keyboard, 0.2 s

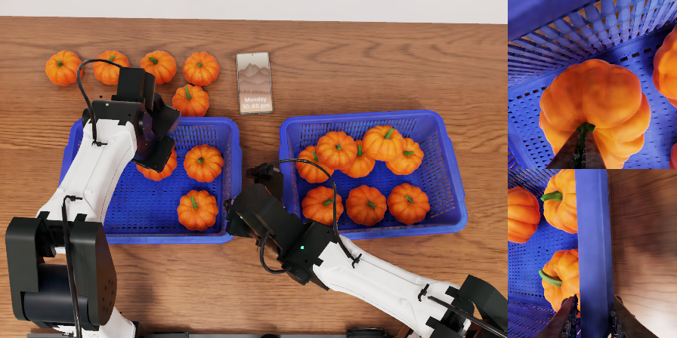R -28 799 221, -49 71 50, 82 57 0, 17. L -196 803 328, -4 98 19, 91 11 -39, 5. Camera 896, 1 94 35, 100 -1 0

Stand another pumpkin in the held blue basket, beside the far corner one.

R> x17 L> d2 f11 w2 x5
